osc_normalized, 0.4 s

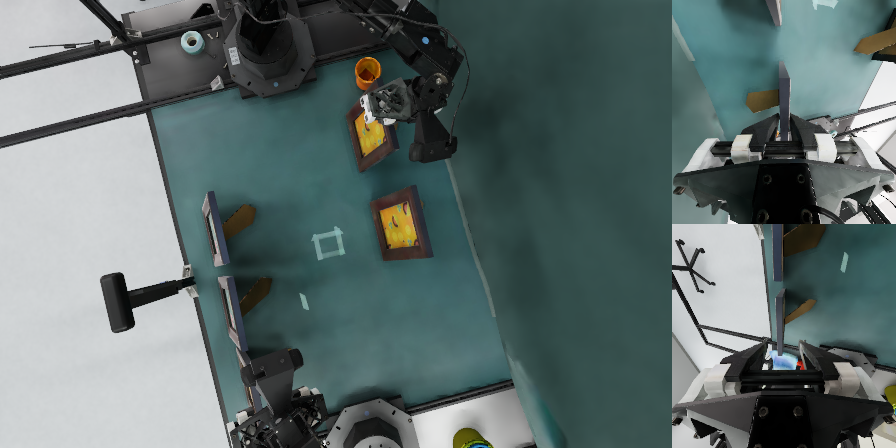R -152 -249 236, -38 2 -92, 92 -1 -38, 52. L 191 210 174, -32 2 -95, -95 2 32, 13. Camera 36 2 940, 1 4 -100, 97 -26 0

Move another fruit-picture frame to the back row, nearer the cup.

[-0.003, -0.003, 0.003, 0.000, -0.012, -0.008, -0.59, 0.004, 0.000, -0.032, 0.000, 0.000, 0.000, 1.00]
